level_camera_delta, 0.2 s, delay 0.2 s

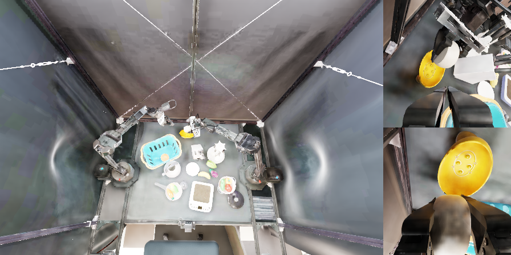R 2 1142 519, -46 88 13, 25 27 -93, 24. L -107 1043 519, 78 61 -13, 26 -50 -83, 0. Camera 1243, 3 90 43, 100 -3 0

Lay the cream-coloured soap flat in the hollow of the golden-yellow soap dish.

R498499498521469502476 L497486497501501497500
